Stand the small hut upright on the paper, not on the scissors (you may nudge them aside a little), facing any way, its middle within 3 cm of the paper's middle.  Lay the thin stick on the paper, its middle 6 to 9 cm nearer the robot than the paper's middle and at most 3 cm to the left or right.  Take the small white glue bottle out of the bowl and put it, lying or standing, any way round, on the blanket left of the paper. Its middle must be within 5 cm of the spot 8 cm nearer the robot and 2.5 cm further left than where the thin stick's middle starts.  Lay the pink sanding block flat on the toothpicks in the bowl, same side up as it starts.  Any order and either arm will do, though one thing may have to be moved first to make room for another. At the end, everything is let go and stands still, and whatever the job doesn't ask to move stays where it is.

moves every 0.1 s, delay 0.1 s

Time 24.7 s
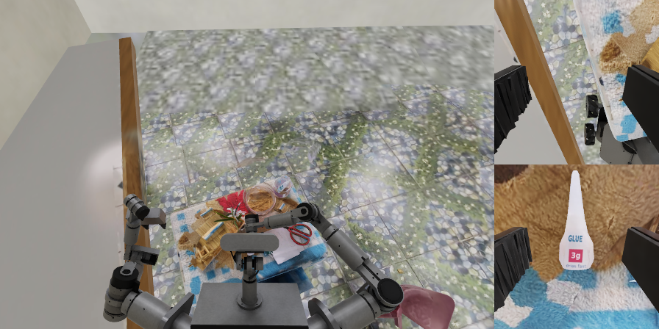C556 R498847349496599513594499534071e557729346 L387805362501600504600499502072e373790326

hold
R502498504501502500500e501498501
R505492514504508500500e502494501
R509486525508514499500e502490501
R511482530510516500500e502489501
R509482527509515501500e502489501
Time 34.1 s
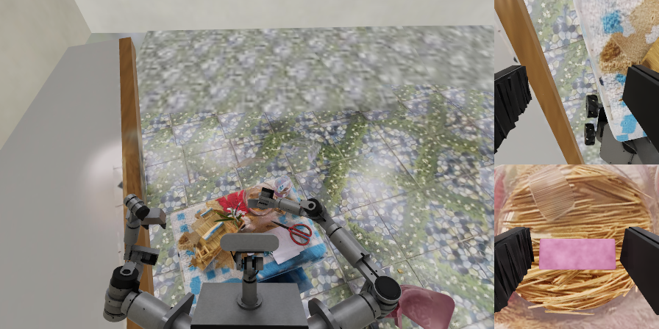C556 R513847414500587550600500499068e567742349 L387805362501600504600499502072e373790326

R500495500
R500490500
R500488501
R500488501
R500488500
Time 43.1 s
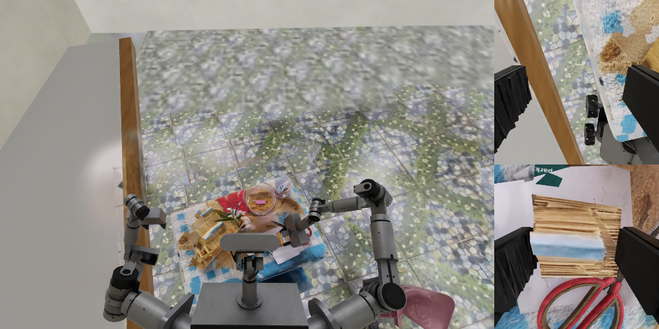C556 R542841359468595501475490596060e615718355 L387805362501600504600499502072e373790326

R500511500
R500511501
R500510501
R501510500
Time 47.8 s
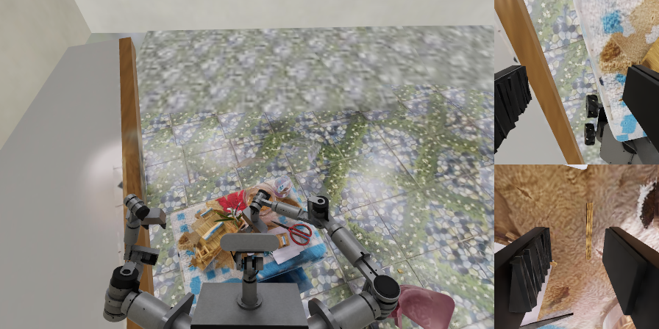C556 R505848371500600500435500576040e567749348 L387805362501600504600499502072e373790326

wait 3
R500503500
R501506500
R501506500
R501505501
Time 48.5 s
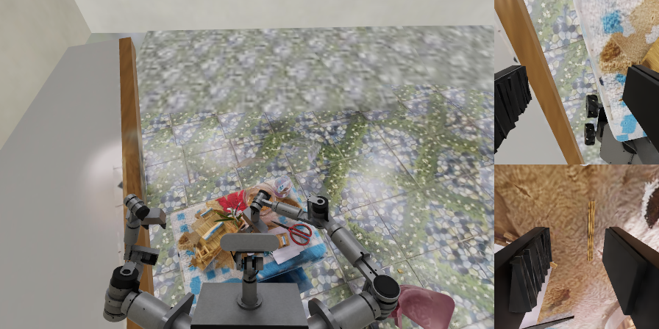C556 R505850371500600500436500577040e567750347 L387805362501600504600499502072e373790326

R501505501
R500505500500499500500
R500505500
R501504500
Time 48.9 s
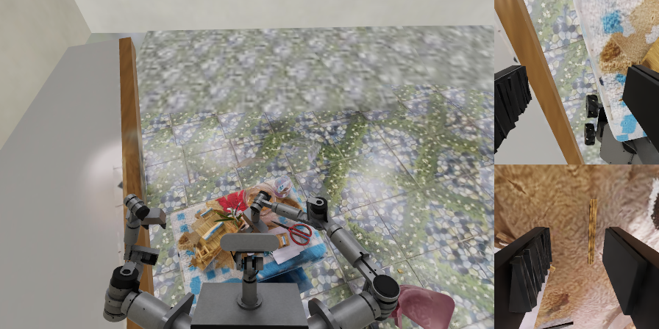C556 R505852371500600500435500576040e567751347 L387805362501600504600499502072e373790326

R500503500
R500503500
R500502500
R500502500
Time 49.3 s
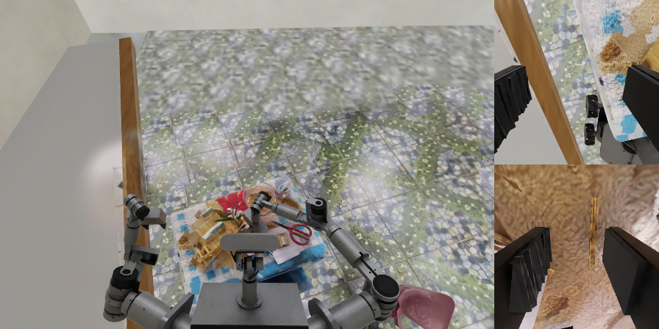C556 R506853371500600500435500576040e566752347 L387805362501600504600499502072e373790326

R500502500
R501503500
R500503500
R500502500
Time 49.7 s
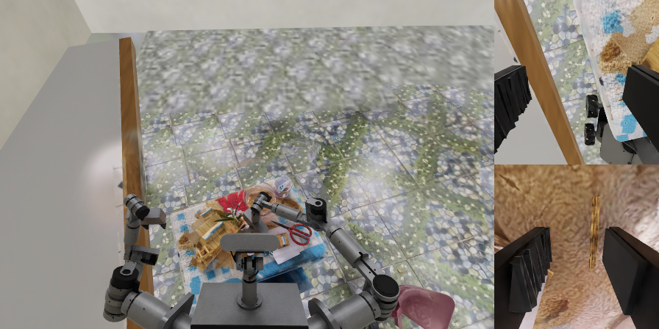C556 R506854371500600500435500576040e566752346 L387805362501600504600499502072e373790326

R500502500
R500503500
R500503500
hold
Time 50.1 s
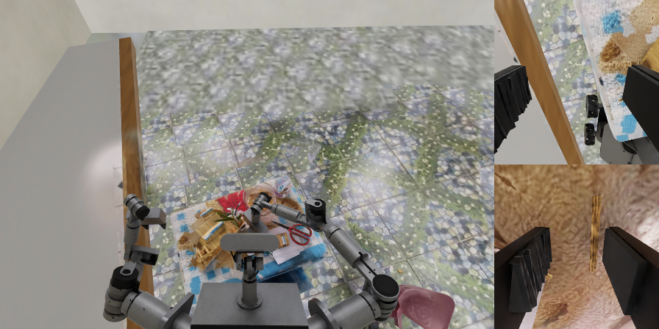C556 R506855371500600500435500576040e566753346 L387805362501600504600499502072e373790326

hold
R500501500
R500502500
R500502499
R500501499500500500495
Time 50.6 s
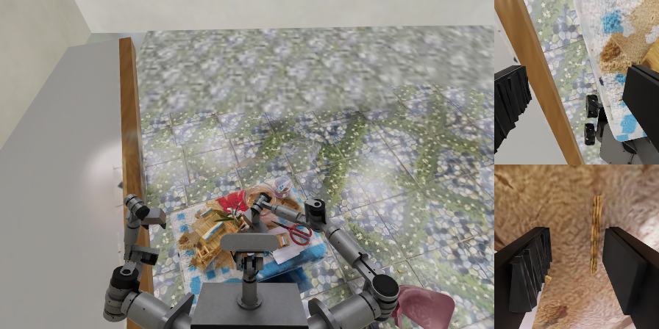C556 R506856371500600500435500576040e566753346 L387805362501600504600499502072e373790326

R500500500500500500495
R500500500500500500491
R500500500500500500491
R500500500500500500491
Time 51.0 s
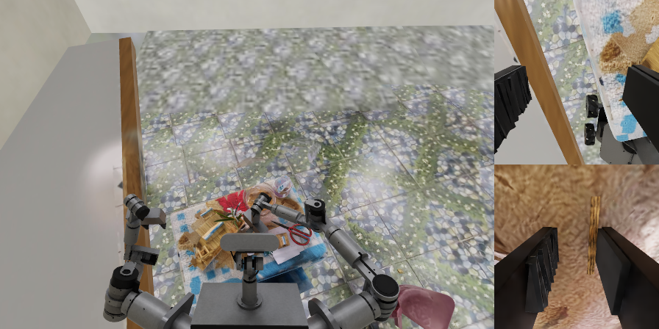C556 R506856371500600500435500576027e566753346 L387805362501600504600499502072e373790326

R500500500500500500491
R500500500500500500491
R500500501500500500494
hold
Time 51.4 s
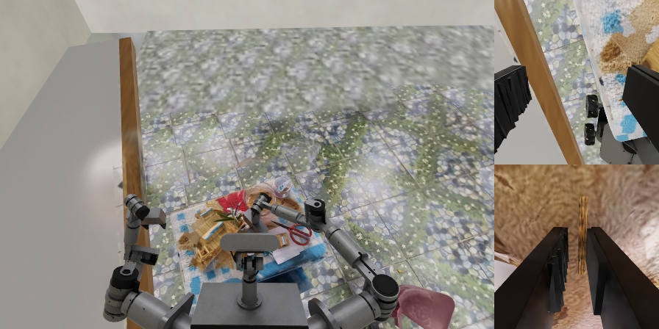C556 R506856371500600500435500576013e566753346 L387805362501600504600499502072e373790326

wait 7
R500501499
hold
R500500500500500500495
R500500500500500500495
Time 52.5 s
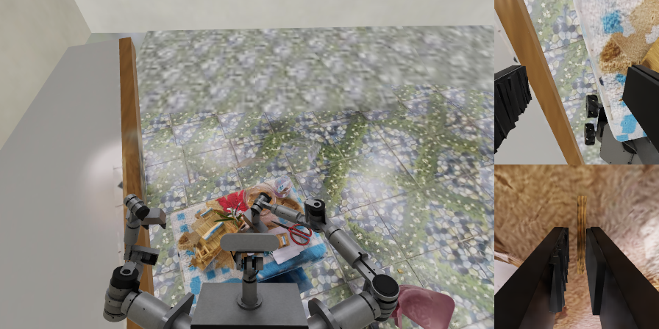C556 R506856371501600499435501576007e566753346 L387805362501600504600499502072e373790326

R500501500500500500495
R500500501500500500495
hold
hold
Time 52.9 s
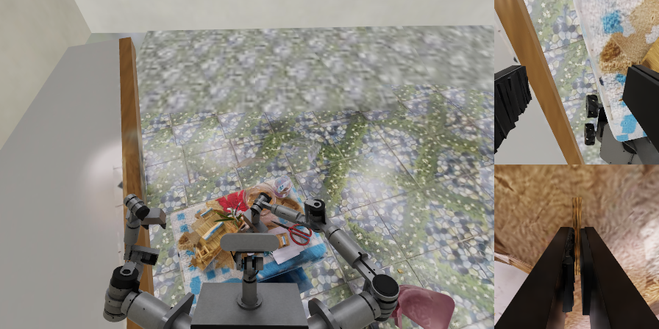C556 R505856371500600499435501576004e566753346 L387805362501600504600499502072e373790326

hold
R500496500500500500505
R500491500
R499489501
R500489501
R500489500
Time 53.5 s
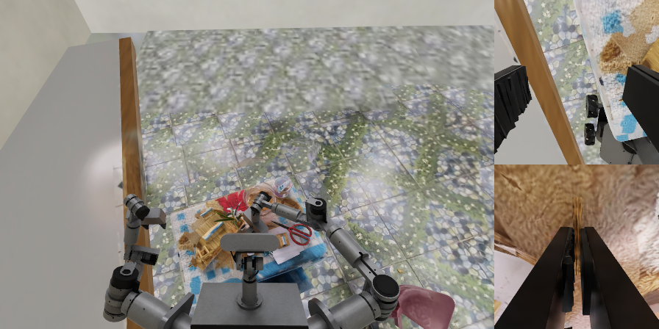C556 R506852371500600499434501575004e567751347 L387805362501600504600499502072e373790326

R499489500
R500494501
hold
hold
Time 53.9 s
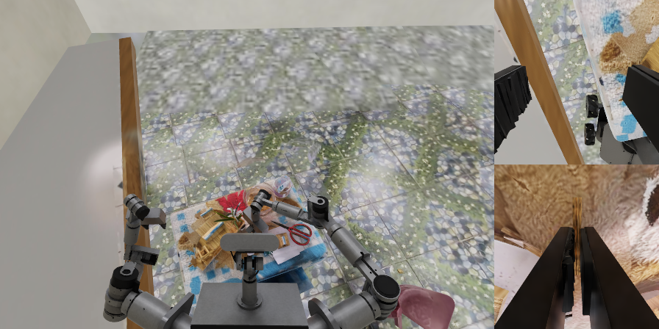C556 R506849371500600500434501575004e568749348 L387805362501600504600499502072e373790326

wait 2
R498499500501500500500e501498501
R494495501503500502500e503494503
R492491500505500504500e506487506
R491488496507500504500e508481508
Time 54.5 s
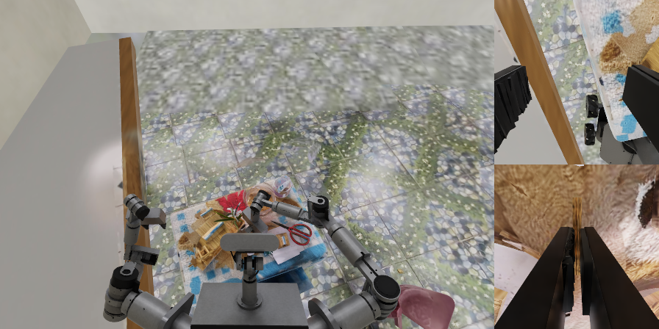C556 R503847371497600504435495576004e569746349 L387805362501600504600499502072e373790326

R495488492507500504500e509477508
R502491484504500505500e511472509
R514496478502502503500e513469509
R528500472500504501500e513467507
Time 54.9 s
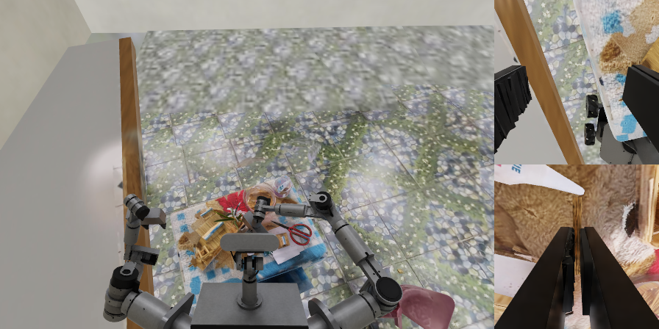C556 R504844364491599511438486577004e573735353 L387805362501600504600499502072e373790326

R541503468498505500500e515466506
R552504468496508498500e515467504
R558504468495510496500e513469502
R558503471495510495500e512473501
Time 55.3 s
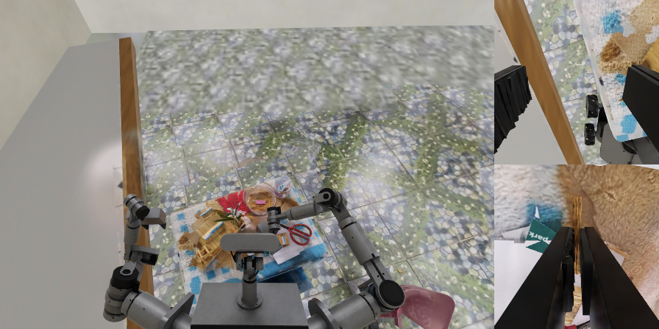C556 R528846347495600505449493586004e580721355 L387805362501600504600499502072e373790326

R554501476495510495500e510477500
R542499482496508496500e508482499
R525499490498505497500e504490499
R509499497e501497500
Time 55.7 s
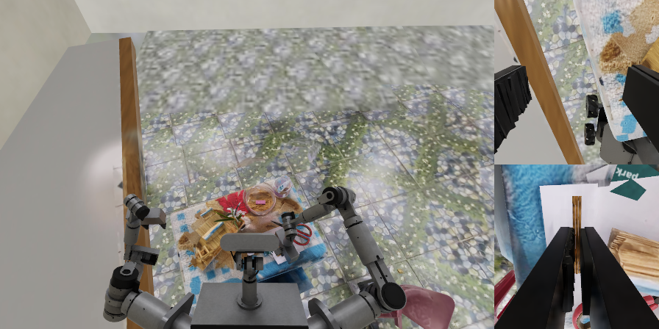C556 R543846341500600500458500591004e583714355 L387805362501600504600499502072e373790326

hold
hold
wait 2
R500505500
R500510500
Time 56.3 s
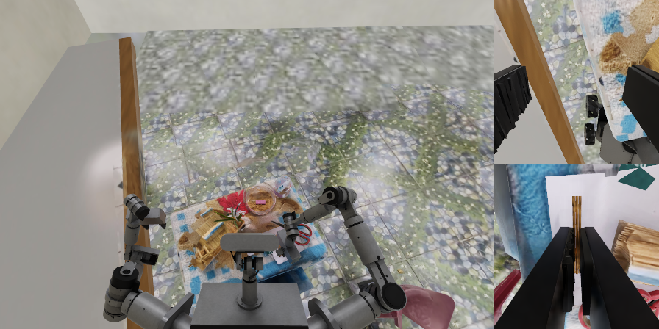C556 R543847340500600500458500591004e582715355 L387805362501600504600499502072e373790326

R500511499
R500511499
R500511500
R500510499
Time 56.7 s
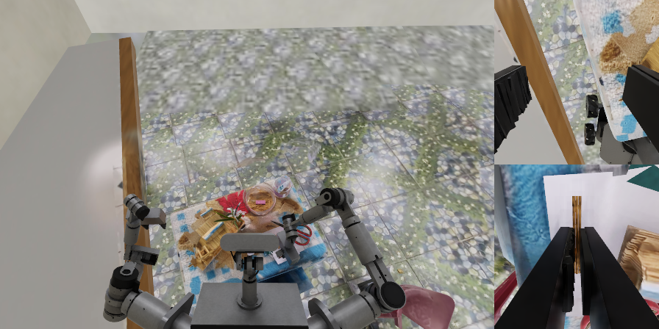C556 R543851340500600500458500591004e581718355 L387805362501600504600499502072e373790326

R500509499
R500509500
R500505500500500500514
R500501499500500500509
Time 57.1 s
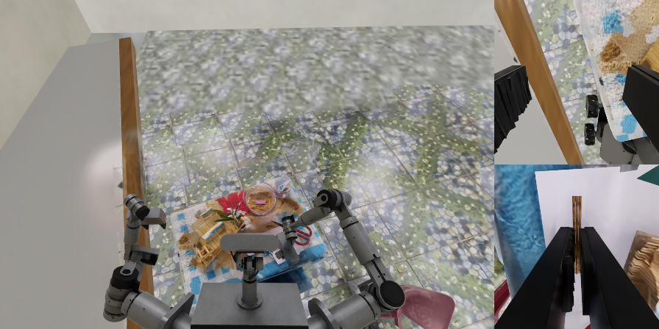C556 R543854340500600500458500591013e580720355 L387805362501600504600499502072e373790326

hold
hold
hold
hold
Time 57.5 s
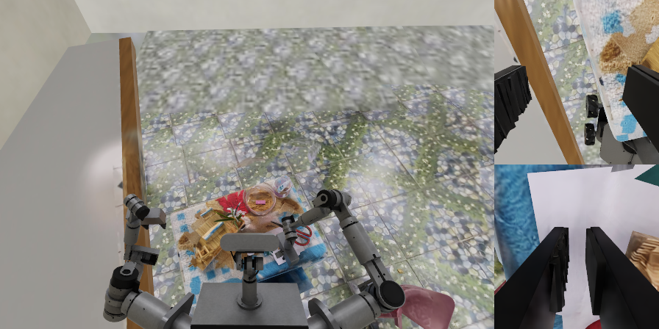C556 R543854340500600500459500591013e580720355 L387805362501600504600499502072e373790326

hold
R500495500
R500489500
R500488501
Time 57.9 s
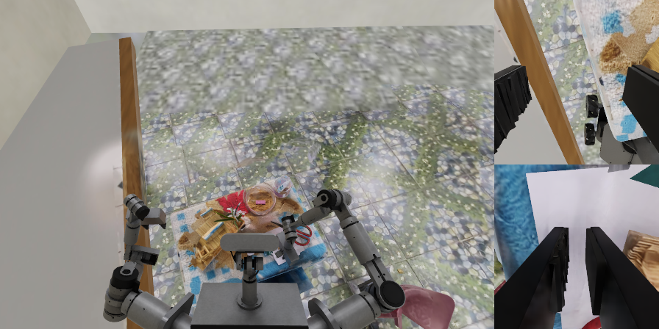C556 R543852340500600500459500591013e581718355 L387805362501600504600499502072e373790326

R500488501
R500487500
R499487500
R499488501
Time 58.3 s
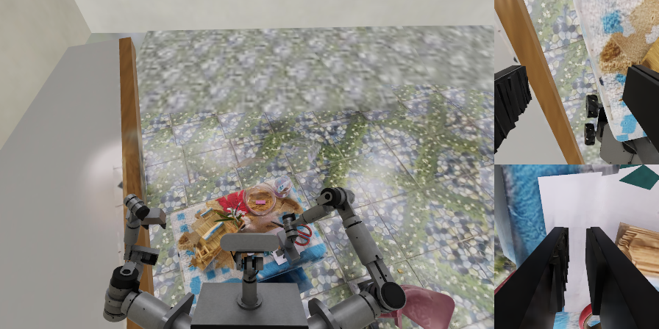C556 R543847340500600500459500591013e582714355 L387805362501600504600499502072e373790326

R500488501
R500488500
R500487501
R500487501500500500540
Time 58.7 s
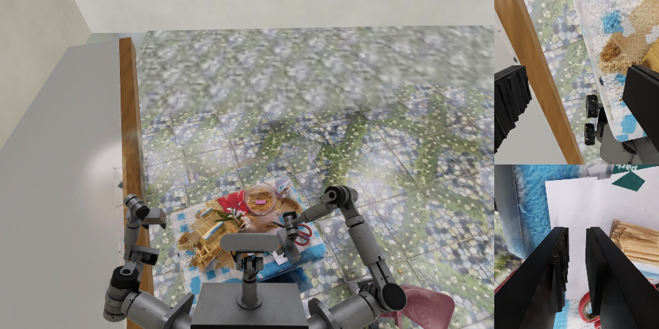C556 R543841340500600500459500591026e584710354 L387805362501600504600499502072e373790326

R499488500500500500540
R499493500500499500533
R500498501500500500519
hold
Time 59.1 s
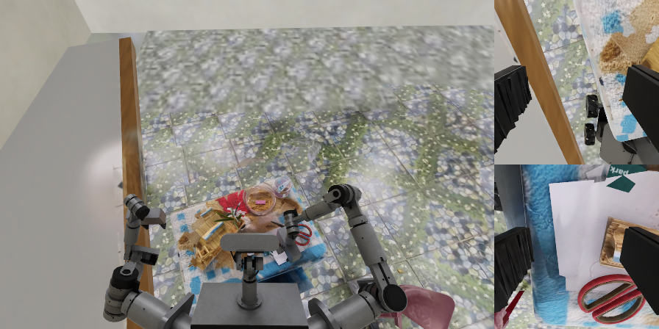C556 R543839341500600500459500591072e586707354 L387805362501600504600499502072e373790326

hold
hold
R508495501e508496500
R527482502e529485500
R544469500500500499500e550476496
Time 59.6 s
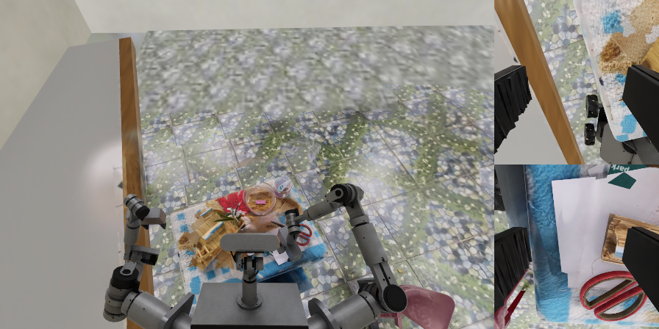C556 R551833340501600499459501591072e595703353 L387805362501600504600499502072e373790326

R548464497e560475492
R539468493e556480488
R523479493500500502500e537488490
R507492497e515495495
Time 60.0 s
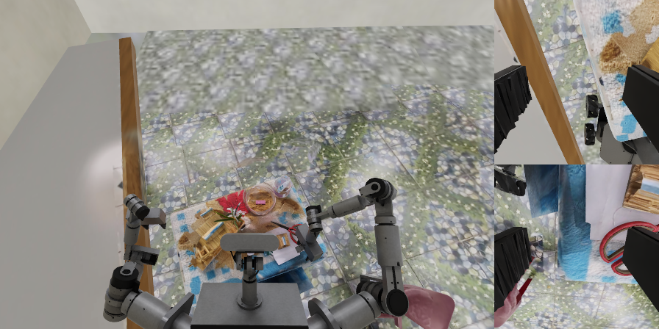C556 R565822337500600499459501591072e611697350 L387805362501600504600499502072e373790326

hold
hold
hold
hold
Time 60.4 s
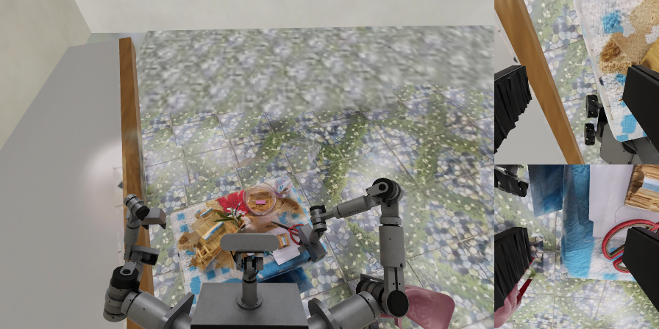C556 R565822337500600499459501591072e614696349 L387805362501600504600499502072e373790326

hold
hold
hold
hold
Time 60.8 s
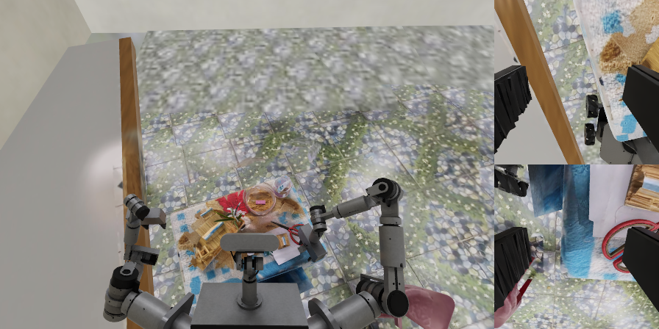C556 R565822337500600499459501591072e614696349 L387805362501600504600499502072e373790326

hold
hold
hold
hold
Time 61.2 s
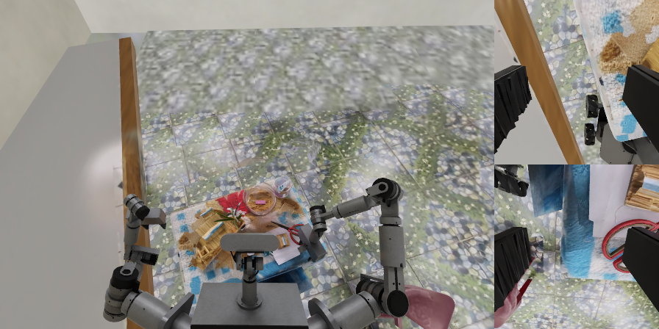C556 R565822337500600499459501591072e614696349 L387805362501600504600499502072e373790326

hold
hold
hold
hold
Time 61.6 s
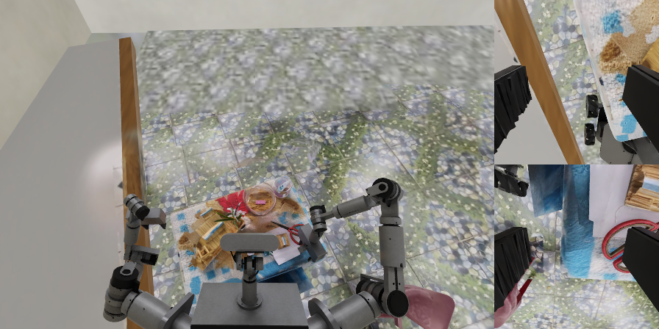C556 R565822337500600499459501591072e614696349 L387805362501600504600499502072e373790326

done
